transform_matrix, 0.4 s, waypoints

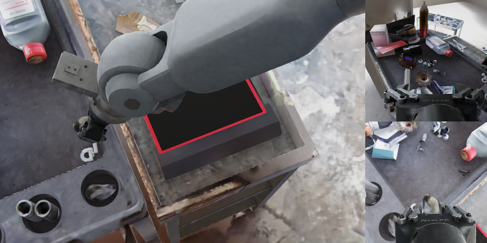R 375 137 44, 16 35 -92, 90 -43 0, 36. L 291 455 174, 73 -33 -59, -38 -92 5, 102. Camera 79 25 865, 31 -6 -95, -18 -98 0
right matrix: 0.399 0.902 0.165 0.375 0.831 -0.431 0.350 0.137 0.387 -0.002 -0.922 0.044; gripper: 0.036
left matrix: 0.565 -0.380 0.733 0.291 -0.190 -0.924 -0.332 0.455 0.803 0.048 -0.594 0.174; gripper: 0.102

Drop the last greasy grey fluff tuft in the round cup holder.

right matrix: 0.394 0.904 0.167 0.320 0.833 -0.428 0.351 0.141 0.389 0.001 -0.921 0.042; gripper: 0.030
